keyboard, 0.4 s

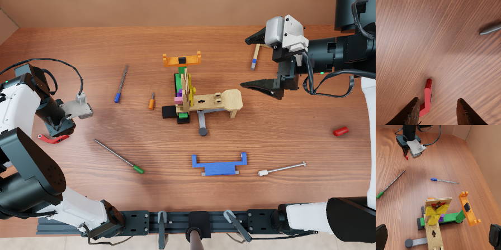R 122 398 261, -85 48 21, 14 -18 97, 91. L -386 707 222, -9 99 -7, 54 -1 -84, 34. Camera 787, 0 95 31, 100 0 0

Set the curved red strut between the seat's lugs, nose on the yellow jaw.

L> a15 f5 w2 k2 e1 j2
